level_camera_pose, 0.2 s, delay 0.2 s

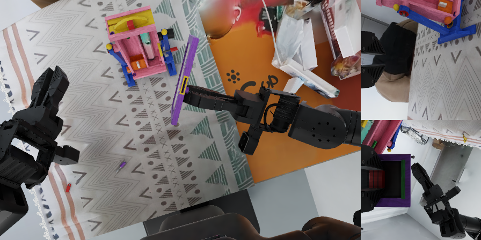R 17 543 58, -97 -12 20, 4 -92 -39, 32. L -298 577 108, -2 55 83, -96 22 -17, 18. Camera 808, 1 100 -1, 100 -1 0
R504636265403488520504408461032 L425644277498555583404522483018

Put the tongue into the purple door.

R505641264400505506492417445000 L425644277498555583404522483019
